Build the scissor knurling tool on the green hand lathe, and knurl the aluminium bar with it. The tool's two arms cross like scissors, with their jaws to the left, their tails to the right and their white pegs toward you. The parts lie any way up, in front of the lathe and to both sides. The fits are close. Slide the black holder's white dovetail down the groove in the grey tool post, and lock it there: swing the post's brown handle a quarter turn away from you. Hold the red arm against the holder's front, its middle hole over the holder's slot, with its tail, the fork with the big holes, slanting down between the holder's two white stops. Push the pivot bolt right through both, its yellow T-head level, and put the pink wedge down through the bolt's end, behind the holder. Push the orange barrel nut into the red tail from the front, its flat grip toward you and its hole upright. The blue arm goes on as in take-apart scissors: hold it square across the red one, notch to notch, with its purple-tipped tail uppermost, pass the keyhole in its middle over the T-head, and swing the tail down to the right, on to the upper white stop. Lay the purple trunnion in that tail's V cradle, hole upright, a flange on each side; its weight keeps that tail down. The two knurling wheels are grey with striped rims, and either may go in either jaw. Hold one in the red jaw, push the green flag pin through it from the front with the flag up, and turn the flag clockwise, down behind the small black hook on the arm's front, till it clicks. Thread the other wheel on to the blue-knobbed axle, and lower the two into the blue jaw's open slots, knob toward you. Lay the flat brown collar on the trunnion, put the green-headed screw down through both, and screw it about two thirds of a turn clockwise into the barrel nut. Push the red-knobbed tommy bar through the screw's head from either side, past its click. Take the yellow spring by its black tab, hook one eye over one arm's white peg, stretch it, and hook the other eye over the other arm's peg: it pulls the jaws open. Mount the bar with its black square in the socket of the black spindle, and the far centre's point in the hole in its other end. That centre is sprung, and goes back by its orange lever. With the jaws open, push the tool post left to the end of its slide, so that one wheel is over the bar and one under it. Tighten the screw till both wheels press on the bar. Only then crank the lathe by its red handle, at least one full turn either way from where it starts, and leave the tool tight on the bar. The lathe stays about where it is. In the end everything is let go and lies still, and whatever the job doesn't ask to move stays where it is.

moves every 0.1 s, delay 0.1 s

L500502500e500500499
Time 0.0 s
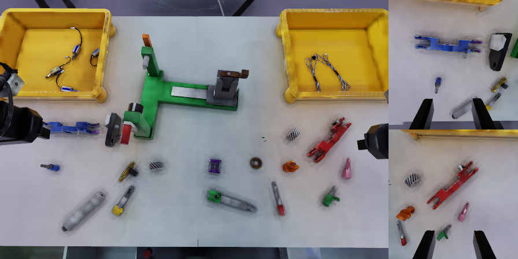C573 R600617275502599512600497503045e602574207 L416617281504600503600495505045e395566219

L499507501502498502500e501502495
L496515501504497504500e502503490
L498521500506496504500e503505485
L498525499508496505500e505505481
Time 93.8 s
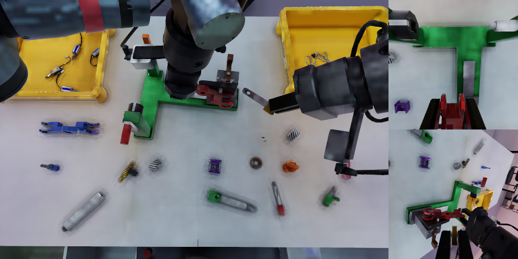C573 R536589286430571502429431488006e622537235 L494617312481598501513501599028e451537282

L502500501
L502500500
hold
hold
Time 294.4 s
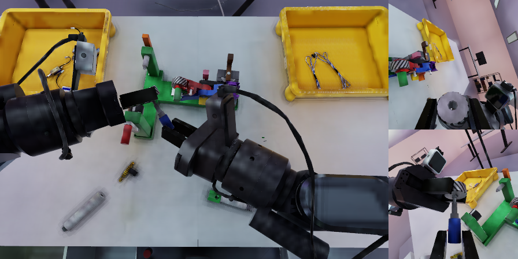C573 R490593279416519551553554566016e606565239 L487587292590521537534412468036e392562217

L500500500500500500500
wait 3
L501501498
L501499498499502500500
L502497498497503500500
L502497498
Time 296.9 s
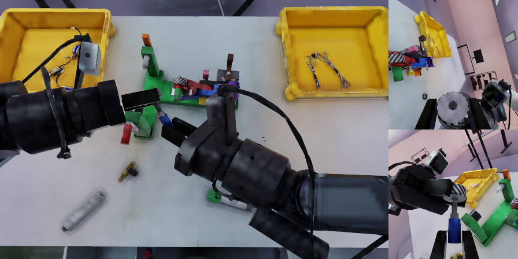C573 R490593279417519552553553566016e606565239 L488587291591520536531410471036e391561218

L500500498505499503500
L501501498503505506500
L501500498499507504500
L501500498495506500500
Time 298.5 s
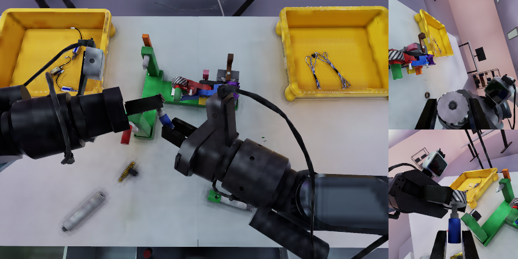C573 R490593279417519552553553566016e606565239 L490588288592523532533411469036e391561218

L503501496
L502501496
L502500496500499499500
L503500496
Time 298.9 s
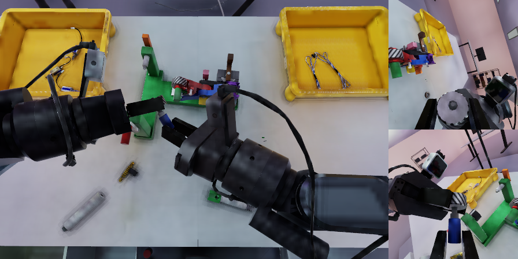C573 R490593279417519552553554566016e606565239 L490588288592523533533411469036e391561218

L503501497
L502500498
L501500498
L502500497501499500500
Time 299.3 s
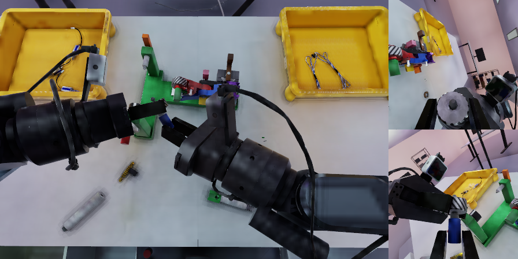C573 R490593279417519552553554566016e606565239 L491589287592522533533411469036e391561217

L502500497
L502500497
L502501497
L503501496
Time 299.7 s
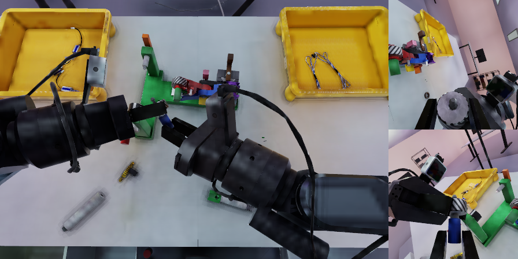C573 R490593279416519552553554566016e606565239 L491589286591522535533411469036e392562216

L503501496500499499500
L503500496
L502500496
L502500496
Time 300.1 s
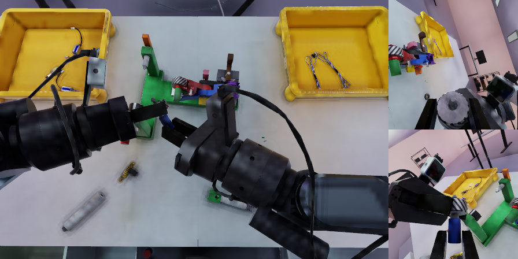C573 R490593279417519552553553566016e606565239 L491589286591522536534411469036e392562215

L502500496
L502500496
L502499496
L502499496
L502500496
L503499496500501500514
L503499496500501500510
L501499499500501500506
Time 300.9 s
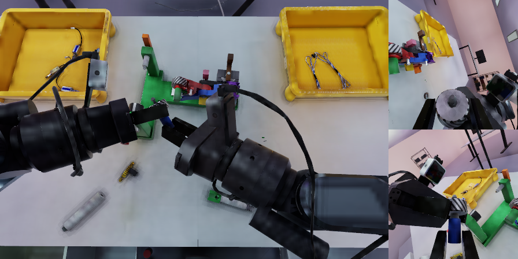C573 R490593279417519552553553566016e606565239 L492589285591522535533411469042e392562215

hold
hold
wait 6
L490499498e498496492
L473495493500499500500e493489478
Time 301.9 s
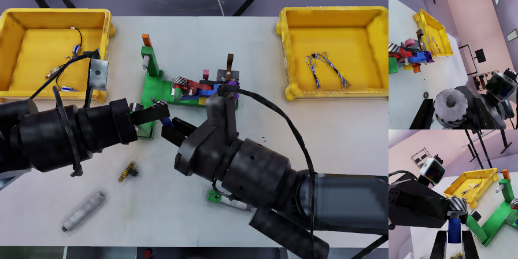C573 R490593279417519552553553566016e606565239 L491589285591521535533411468045e392561214

L470495491e492486475
L486497494e496492487
L498499497
L502499497
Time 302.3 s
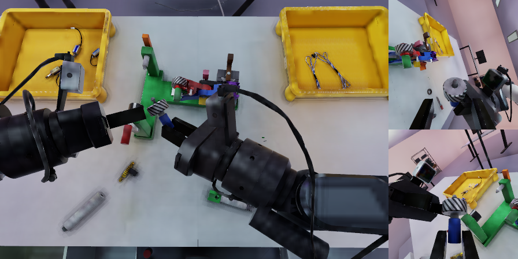C573 R490593279417519552553553566016e606565239 L483588284591522536534411469045e390558208

L502499498
L502499498
L502499498
L501499498
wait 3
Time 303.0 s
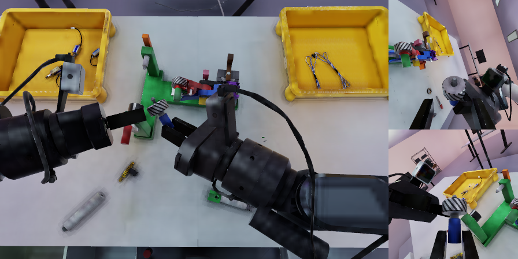C573 R490593279417519552553553566016e606565239 L483588283591522536533411469045e389557208

hold
L495497503e498496500
L482488511500499501500e492487504
L468479520e486476508
L463471524e485471511
L468469522e487473511
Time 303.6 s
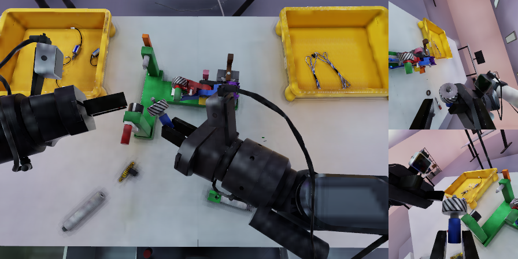C573 R490593279417519552553553566016e606565239 L473578289591521536533411469045e386551210

L480477515501500501500e492481508
L491492507e497492504
L496501503
L498501502
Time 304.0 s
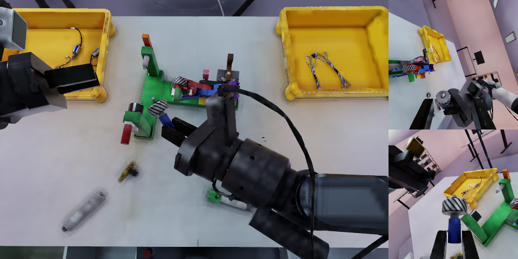C573 R490593279417519552553553566016e606565239 L469572292591521536533411468045e383546212

L498501502
L498501502
L498501502
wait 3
R497506507497505501490e492507502
R488521519490514501490e474521507
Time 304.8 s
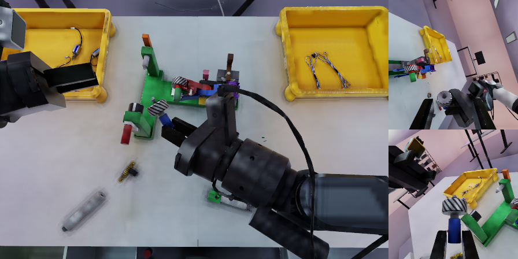C573 R490593280417519553554554565016e604566239 L468572293591522536534411469045e383546212

R480535522484519499490e459528511
R480529512487514498490e464521510
R489512503494505499490e484509505
R498502501
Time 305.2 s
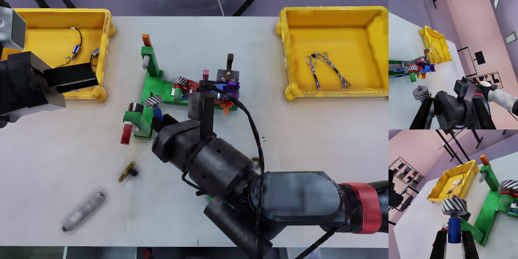C573 R483604286430531565566563542016e592574242 L468572293591522536534411469045e383546212

hold
hold
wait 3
R499506506499502499490e495502503
R498521521494510497490e480506510
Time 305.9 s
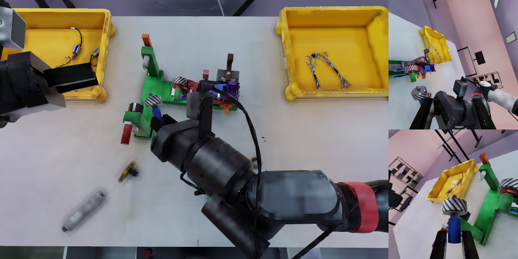C573 R483605287431532565567563540016e590575243 L468572293591522536534411469045e383546212

R497537536489519495490e462508519
R495541539488524492490e449507524
R495536533489524491490e445503523
R496525522491520492490e452499518
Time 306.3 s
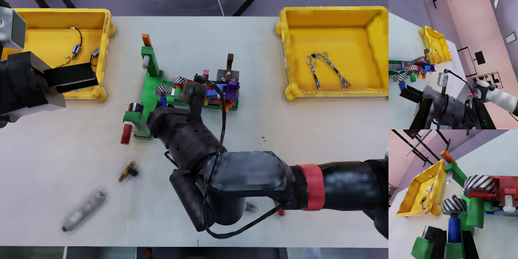C573 R483620301456549576580560508016e576577250 L468572293591522536534411469045e383546212

R498513512495512494490e469498511
R497503505499504498490e487499504
R499501501
hold
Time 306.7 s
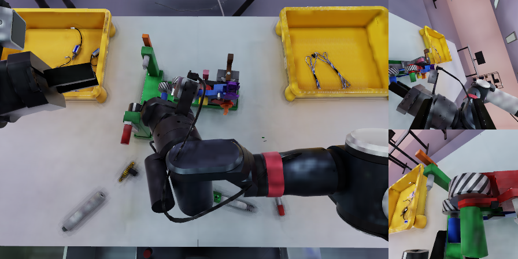C573 R483625305471556578584554492016e565577254 L468572293591522536534411469045e383546212

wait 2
R501501500
R503501500
R503501499
R503501499
R503500499
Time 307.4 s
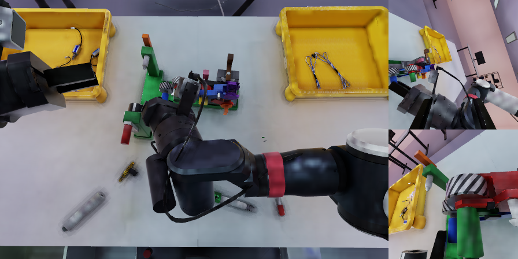C573 R483625305471556578584554492016e565577254 L468572293591522536534411469045e383546212

R503500499
R503500499
R503501499
R503501499
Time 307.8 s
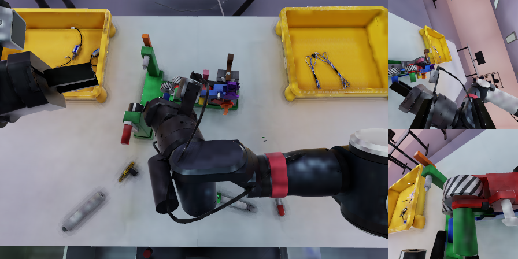C573 R484625305471556578584554492016e566577254 L468572293591522536534411469045e383546212

R503501499
R503500499499499499490
R503500499
R503500500
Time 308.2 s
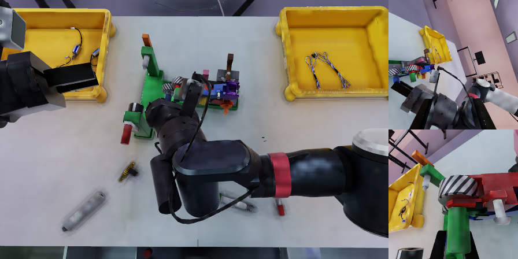C573 R485626305471556577584554493016e567576254 L468572293591522536534411469045e383546212

R503500500
R503500500
R503501499
R503501499
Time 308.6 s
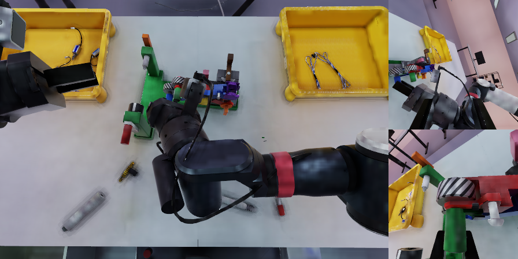C573 R486625305471556577584554493016e568576254 L468572293591522536534411469045e383546212

R504501499
R503501499
R503501499
R503500499
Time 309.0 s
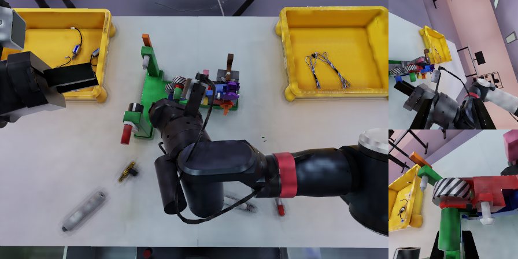C573 R487626304471557577584554493016e569576254 L468572293591522536534411469045e383546212

R503500499
R503501499
R503501499
R503501499
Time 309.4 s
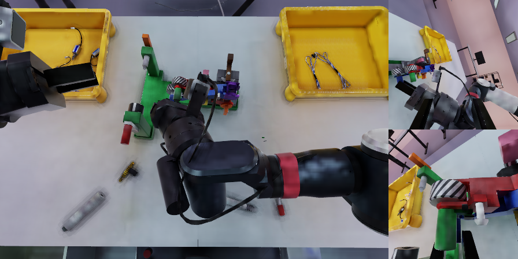C573 R488626304471557577584554493016e570576254 L468572293591522536534411469045e383546212

R503500499
R503500499
R503500499
R503501499
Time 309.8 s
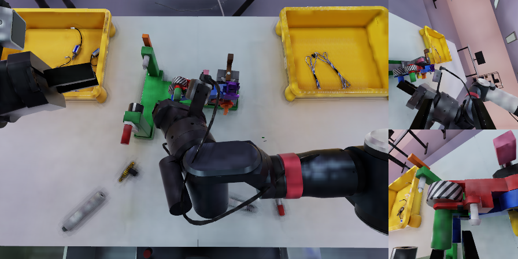C573 R489626304471557577584554493016e571576254 L468572293591522536534411469045e383546212

R503501499
R503501499
R503500499
R503500499500499499490
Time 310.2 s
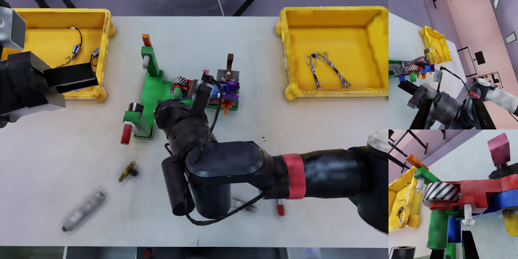C573 R490626304471557577584554493016e572576253 L468572293591522536534411469045e383546212

R503501499
R503501499
R502500499
hold
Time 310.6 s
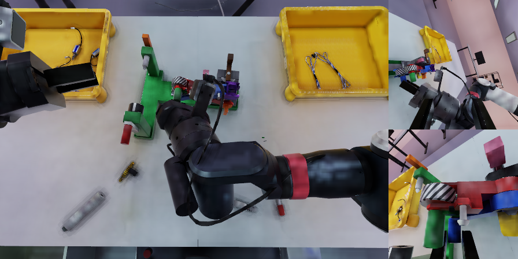C573 R491626304471557577585553493016e573576253 L468573293591522536534411469045e383546212

R501502499
R501503499
R501503500
R500503500
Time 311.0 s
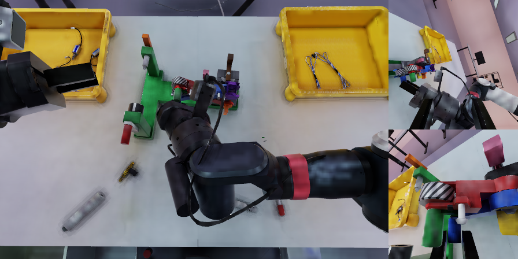C573 R491626304470557577585553493016e573576253 L468573293591522536534411469045e383546212

R500503500
R500503500
R500503500
R500503499
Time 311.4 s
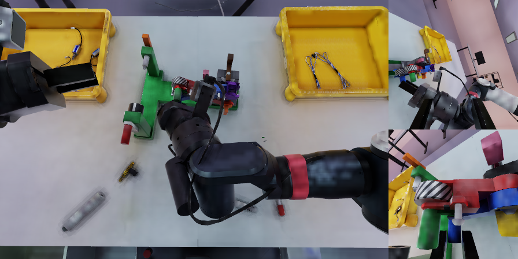C573 R492627304471557577585553493016e573576253 L468573293591522536534411469045e383546212

R500503499
R499503500
R499503500
R500503499
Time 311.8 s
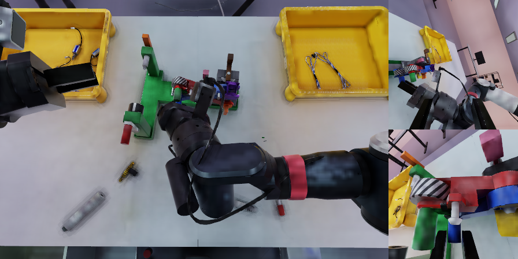C573 R491628304471557577585553493016e573576253 L468573293591522536534411469045e383546212

R500503499
R500503500
R499503500
R500503500
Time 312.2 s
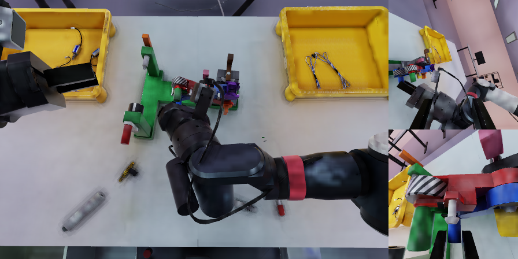C573 R491630304471557577585553493016e572576253 L468573293591522536534411469045e383546212

R499502499
R499502499
R500503499
R500503500
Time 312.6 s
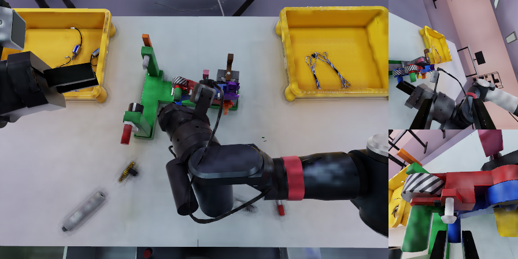C573 R491630304471557577585553493016e572576252 L468573293591522536534411469045e383546212

hold
hold
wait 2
R499500499499500500516
R499500499499500500516
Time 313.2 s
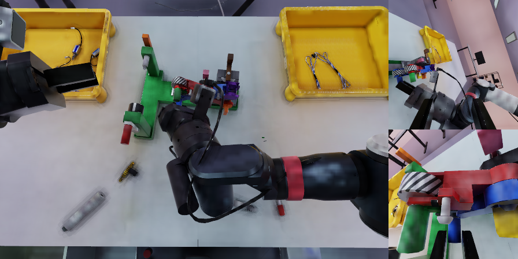C573 R491631304471557577585553493017e572577252 L468573293591522536534411469045e383546212

R499500500500500500512
hold
hold
hold
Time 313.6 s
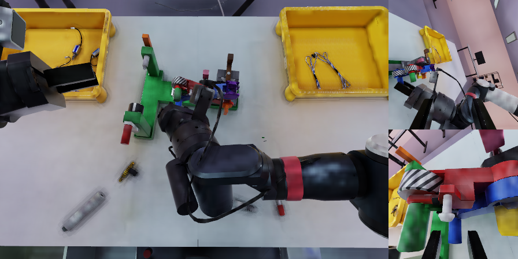C573 R491631304471557577585553493030e572577252 L468573293591522536534411469045e383546212

hold
R504487492
R507475485
R507471481
R508472481
R504484489
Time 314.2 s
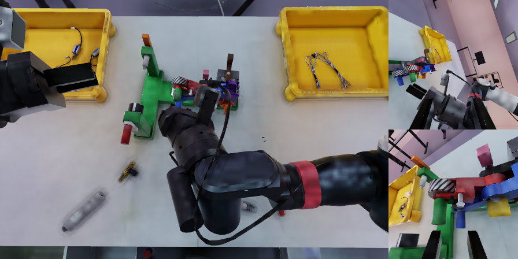C573 R493621298471557577585553493030e576576252 L468573293591522536534411469045e383546212

R502497497
hold
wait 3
R503503499498500500500e502499500
R510511496494501498500e506496503
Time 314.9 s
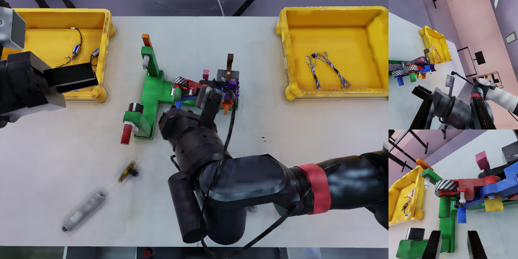C573 R495619296471558576585553493030e578575253 L468573293591522536534411469045e383546212

R520521491490503496500e509492506
R530527486486504495500e514488508
R540531482482505493500e518485509
R548530479480507491500e519482510
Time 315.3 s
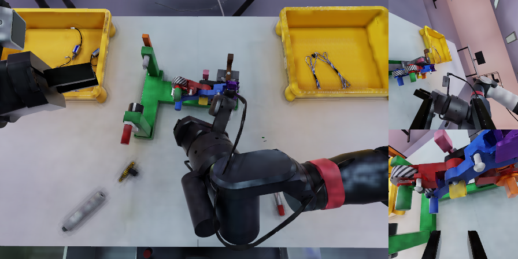C573 R505629290478573565587545479030e582571254 L468573293591522536534411469045e383546212

R554527475480509489500e519480510
R556522472480510489500e518479509
R556516471481510489500e518479508
R552509473484510489500e516480506
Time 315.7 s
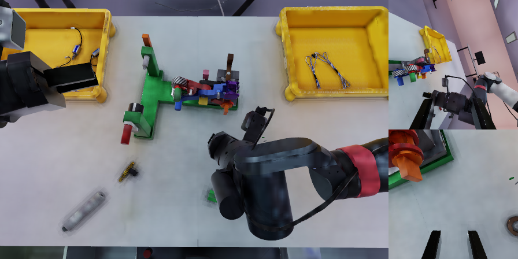C573 R530641276501593537587518454030e591563258 L468573293591522536534411469045e383546212

R544504476486510491500e513483505
R533501482490508493500e510487503
R520499490495504495500e505492502
R507499496e502497501
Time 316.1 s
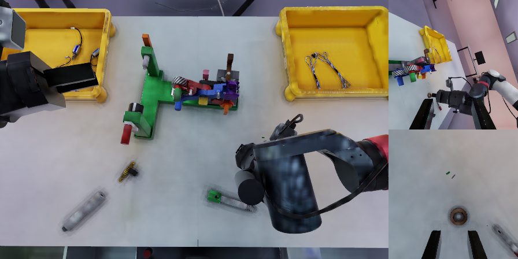C573 R544642268514597522582501443030e595558260 L468573293591522536534411469045e383546212

hold
hold
hold
hold
R500504502500500500515
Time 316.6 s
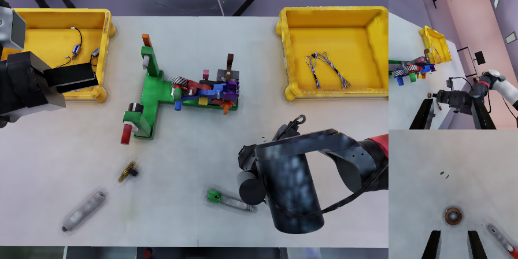C573 R545642268515597521582500443030e595557260 L468573293591522536534411469045e383546212

R500508502500500500515
R500509501500500501508
R500507499
R501507500
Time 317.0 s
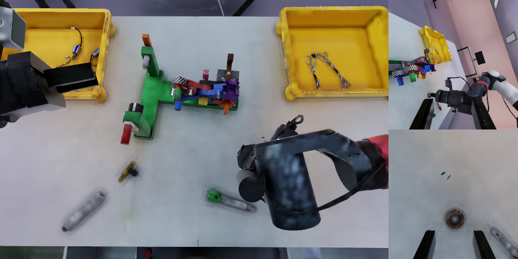C573 R545644269514597521582500443044e595558259 L468573293591522536534411469045e383546212

R501507500
R501507500
R500507500
R500506500
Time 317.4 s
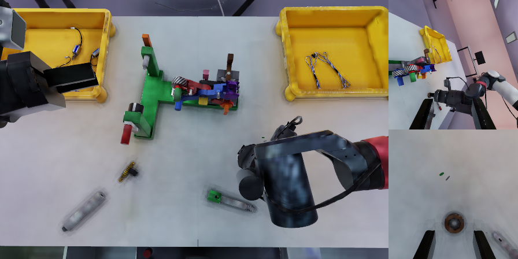C573 R546647269514597521582500443044e595558259 L468573293591522536534411469045e383546212

R500504499
R500504500
R500505500
R500504500
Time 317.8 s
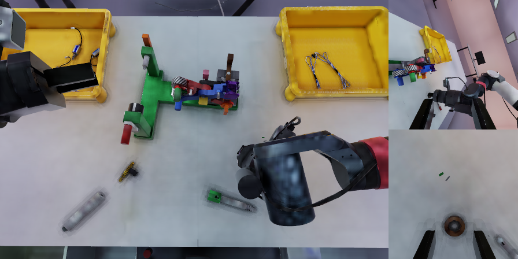C573 R546648269514597521582500443044e595559259 L468573293591522536534411469045e383546212

R501504499
R500504499
R500504499
R500503500
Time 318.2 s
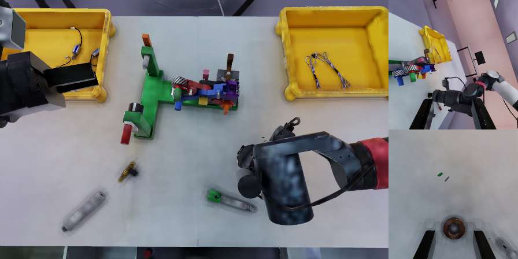C573 R546650269514597521582500443044e594559258 L468573293591522536534411469045e383546212

R501503500
R501504500
R500504500
R500503499
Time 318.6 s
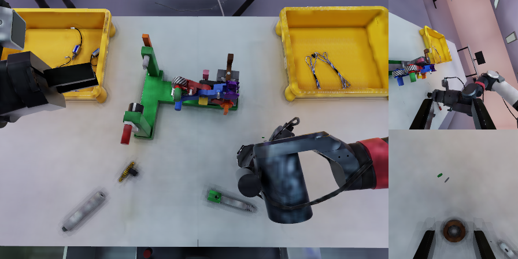C573 R546651270514597521582500443044e594560258 L468573293591522536534411469045e383546212

R500503499
R501504500
R500504500
R500503499
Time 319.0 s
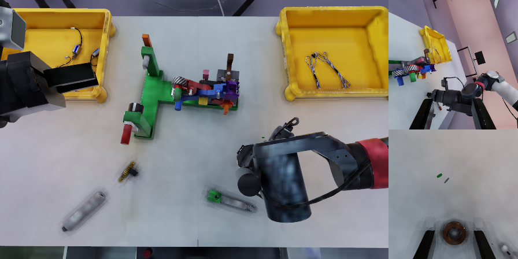C573 R546651270514597521582500443044e594560258 L468573293591522536534411469045e383546212

R500502499
hold
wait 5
R500500500499501500460
R500500500499501500460
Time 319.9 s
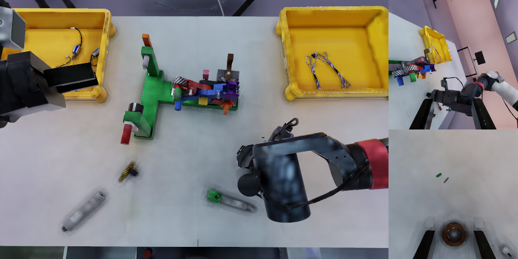C573 R546652270514597521582500443037e594560258 L468573293591522536534411469045e383546212

R500500500500500500470
R500500500500500500471
R500500500500500500471
R500500500500500500471
hold
R502482525503499498490e501489508
R504438575509496495490e503463524
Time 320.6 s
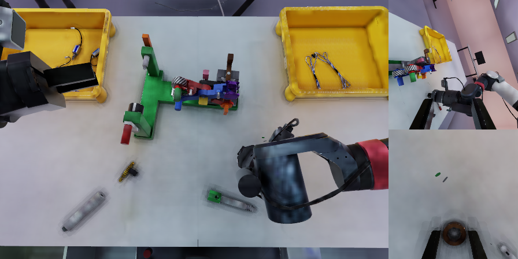C573 R547649272516596521583499444030e595556260 L468573293591522536534411469045e383546212

R503397606514493494490e505441533
R499406583512494496490e504449524
R498455535506498499490e501477509
R499491507
